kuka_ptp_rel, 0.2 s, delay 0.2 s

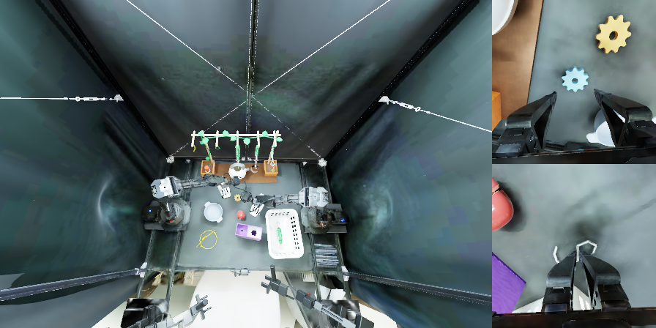R joints -9 21 18 0 51 22, 53 -84 17, 0 -1 -100, 87 -50 0, 3. L joints 26 11 24 1 55 0, 156 157 56, 0 0 -100, -91 -41 0, 59. Camera -217 19 1254, 44 -1 -90, 2 -100 2

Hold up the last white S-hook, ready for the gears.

R: PTP_REL {A1 -1.75, A2 0.58, A3 -1.05, A4 0.38, A5 0.81, A6 -9.25}
R: GRIP(0.0)
L: GRIP(60.2)
